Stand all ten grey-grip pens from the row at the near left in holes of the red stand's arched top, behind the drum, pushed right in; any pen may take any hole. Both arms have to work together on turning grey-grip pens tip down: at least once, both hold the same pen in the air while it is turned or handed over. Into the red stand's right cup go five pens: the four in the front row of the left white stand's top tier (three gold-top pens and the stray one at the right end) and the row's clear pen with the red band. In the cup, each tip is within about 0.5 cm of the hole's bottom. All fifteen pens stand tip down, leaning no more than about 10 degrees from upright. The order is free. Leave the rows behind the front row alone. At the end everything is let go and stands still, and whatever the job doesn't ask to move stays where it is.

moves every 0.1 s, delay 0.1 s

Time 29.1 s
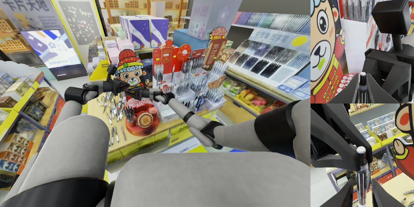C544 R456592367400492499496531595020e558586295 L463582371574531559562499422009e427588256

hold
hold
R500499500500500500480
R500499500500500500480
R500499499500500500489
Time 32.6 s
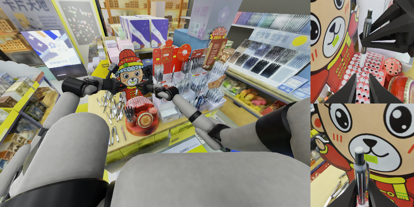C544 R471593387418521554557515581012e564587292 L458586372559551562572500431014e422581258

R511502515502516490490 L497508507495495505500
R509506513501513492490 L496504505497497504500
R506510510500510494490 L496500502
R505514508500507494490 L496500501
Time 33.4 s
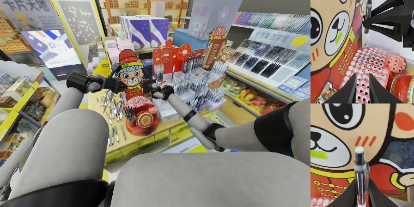C544 R478597396440529575578500562012e559587293 L458588374554557562575500434014e421579262

R499510500498500499490
R500508501
R499506501 Le496495498
R499504501 Le496494498
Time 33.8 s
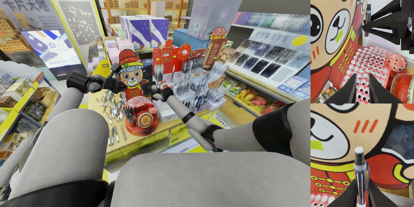C544 R478601396441531575579500562012e558588292 L457588374553558562576500435014e421579262

R499502500e495503497 L501498500
Re496503497 L502497500
R498502498 L502498500
R497500498 L502498500
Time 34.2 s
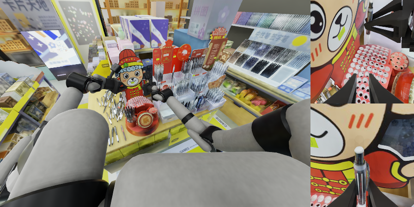C544 R479603397441530575579500561012e557589292 L457588374553558562576501435014e420578262

R497500498
R498501498
R498500499
hold
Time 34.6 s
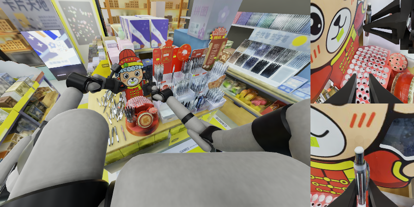C544 R478603397441531575579500562012e557589292 L457588374553558562576500435014e420578262

hold
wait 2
R499502499
R497504498
R496504498
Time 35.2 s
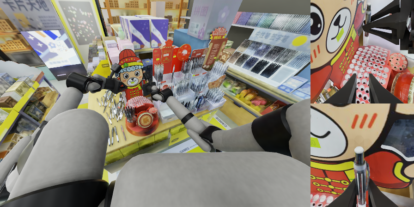C544 R478603397441531575578501562012e556589292 L457588374553558562576500435014e420578261

R497505499
R498504500
R499504500
R499505500
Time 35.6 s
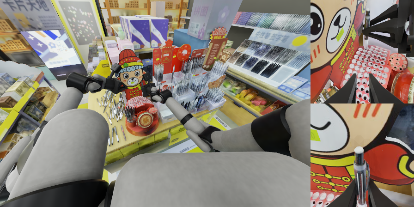C544 R477605397441531574579501562012e556590291 L457588374553558562576500435014e420578261

R498505500e495504496
R498506500e495504495
R499503500
R501503501
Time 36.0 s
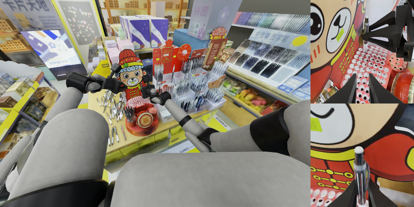C544 R476608396441532574578500562012e554591290 L457588374553558562576500435014e420578261

R501504501
R501505501
R501506501
R500505501
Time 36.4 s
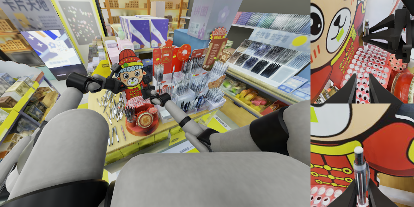C544 R477610396441531574578500562012e554591290 L457588374553558562576500435014e420578262

R500504501
R500504501
R500505501
R500505500
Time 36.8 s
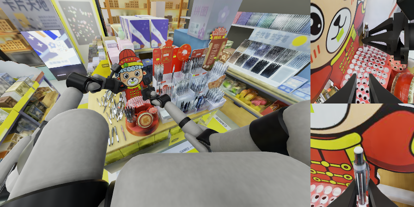C544 R477613396441531574578500562012e554591289 L457588374553558562576500435014e420578262

R500504500
R500505501
R500505501
R500505501
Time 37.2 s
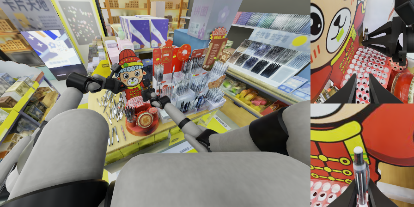C544 R477616396441531574578500562012e553592289 L457588374553558562576500435014e420578262

R500504501
R501504501
R501504501
R501506500
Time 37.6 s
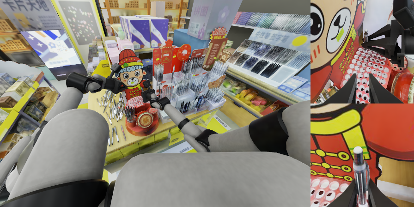C544 R476617396441531574578501562012e553592289 L457588374553558562576500435014e420578262

R501507500
R502510500
R502513500
R502513499
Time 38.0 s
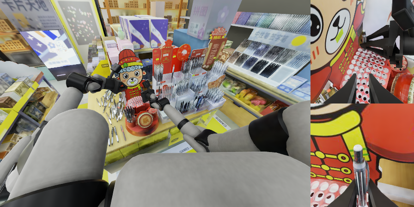C544 R475617397440529575578501562012e552592289 L457588374553558562576500435014e420578262

R500500500500500500490
R500500500
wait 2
R501502500500500500514
R501502500500500500511
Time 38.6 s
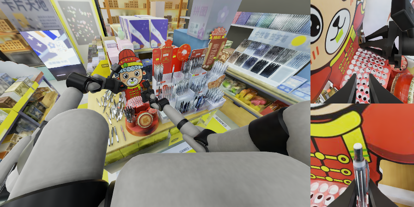C544 R475617397440528575578500562012e551591289 L457588374553558562576500435014e420578261

R501502500500500500510
R501498501
R501497501
R501497501
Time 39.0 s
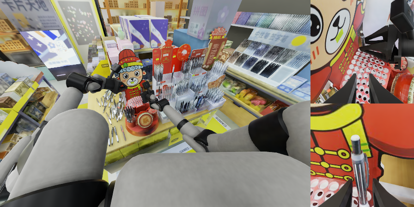C544 R475619397440529574578501563022e552592289 L457588374553558562576500435014e420578261

R506493493
R512490485
R515485478500501500500
R515483475499502500500
R513480477500502500500
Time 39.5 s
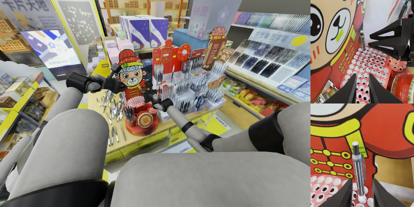C544 R480613392440527575578500562022e558595285 L457588374553558562576500435014e420578261

R511477479501503500500 L503501495501501499500
R509476479501503500500 L507503489
R507473479501503501500e502510483 L510506485500502499500
R505483486e496509485 L508506489e498500492
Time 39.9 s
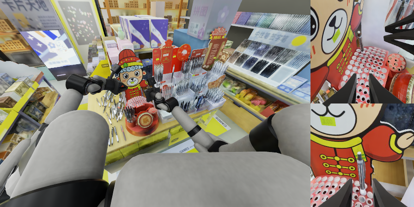C544 R484601384442524578580499560022e564598280 L459589372554557562575501434014e420579259

R508483488500503501500 L509507484499502500500e497501487
R512478487500503501500 L514508477500503501500
R513466485502503502500 L519512471500504499500
R510481490e494506489 L512511480
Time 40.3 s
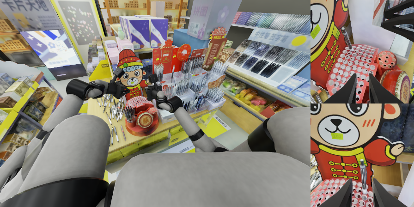C544 R487592379444522580582500557022e564601275 L464591365557556560573501431014e420581255

R517486500500503500493e493505492 L508508486499502500500
R525489505498503500493 L509505487500502500500e497498490
R530482507500504500500 L511504485
R517486504 L506506489500501500500
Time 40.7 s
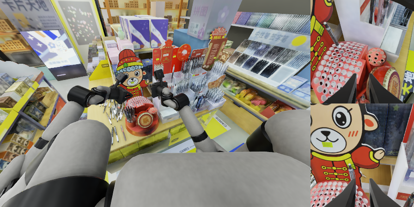C544 R496586379448521583585500553015e563602272 L468593359559556559571500429014e420582250

R516493507 L502503495
R523495513498501500500e502498503
R534493519499503500500e503497505 Le495492500
R518494510 Le494491500
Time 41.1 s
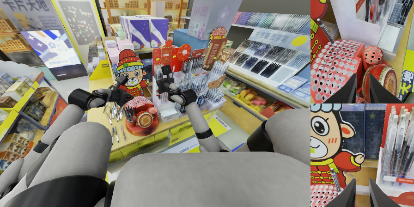C544 R506583384451521584586500550015e565602274 L469595358559556558570500429014e420583248

R518493511500501500500
R522492514
R532490519500502500500
R519495511
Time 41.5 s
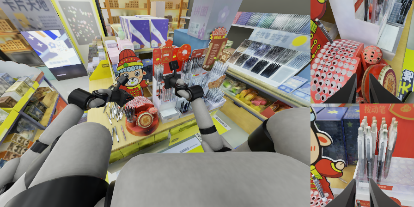C544 R516578390453519586588500548015e567600276 L469595357559556558570500428014e419581248

R517498510499501500500 Le494490501
R523496514498501500500 Le493489501
R533492519499503499500
R518493512
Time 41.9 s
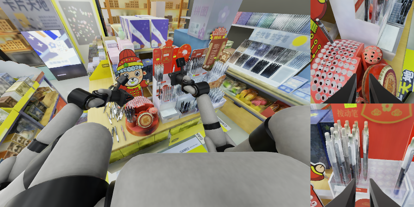C544 R526577396456520587589500545015e569598279 L469595357559556558570500428014e417579248

R514495511499500500500
R516496512499500501500
R520495514500502500500 Le494490501
R513494511 Le494489501
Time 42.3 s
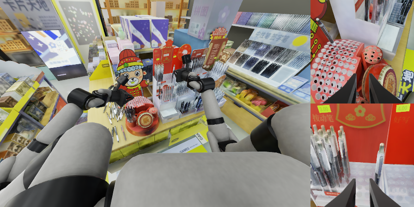C544 R534575401458521588590500543015e571596282 L469595357559556558570500428014e417579248

R509494508
R507496505
R500496506500500501500
R496497507
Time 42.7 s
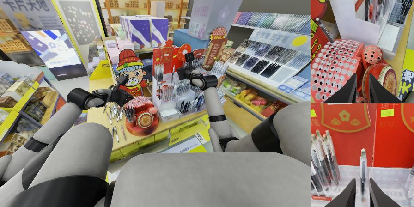C544 R538574405458521589590499543015e572594284 L469595357559556558570500428014e416577248

R496496508 Le495490501
R496494508 Le494489501
R496495507
R496496507
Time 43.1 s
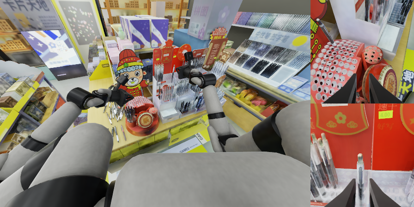C544 R537574408459521589591500542015e571593286 L469595357559556558570501428014e415575248

R496497505
R496497502
R497497500
R498498500
